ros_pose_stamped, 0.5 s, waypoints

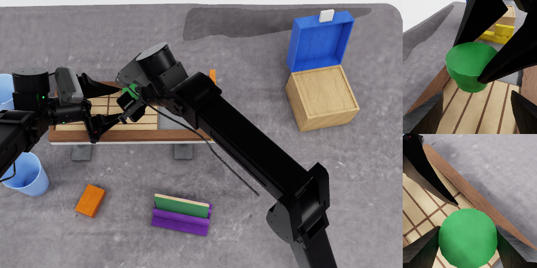R 455 73 178, 49 51 -71, 72 -69 0, 55. L 439 114 156, 31 -89 -34, -95 -33 0, 64. Camera -13 -14 928, 43 -6 -90, -6 -100 4
right_pose: {position: {x: 0.4555, y: 0.0733, z: 0.1780}, orientation: {x: -0.850, y: -0.364, z: -0.351, w: 0.148}}
right_gripper: {position: 0.0547}
left_pose: {position: {x: 0.4390, y: 0.1139, z: 0.1558}, orientation: {x: 0.665, y: -0.476, z: 0.470, w: 0.332}}
left_gripper: {position: 0.0644}

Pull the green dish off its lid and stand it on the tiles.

right_pose: {position: {x: 0.4549, y: 0.0738, z: 0.1787}, orientation: {x: -0.850, y: -0.364, z: -0.351, w: 0.149}}
right_gripper: {position: 0.0422}
left_pose: {position: {x: 0.4538, y: 0.0843, z: 0.1451}, orientation: {x: 0.669, y: -0.471, z: 0.472, w: 0.327}}
left_gripper: {position: 0.0637}
